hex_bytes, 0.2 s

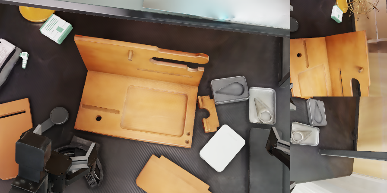R 313 725 168, 1 59 80, 100 1 -2, 107. L -151 711 153, 25 55 80, 95 2 -31, 107. Camera 834, 0 95 31, 100 0 0

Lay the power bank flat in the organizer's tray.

7B57897FC76B7AC8780C5800800800800800800000
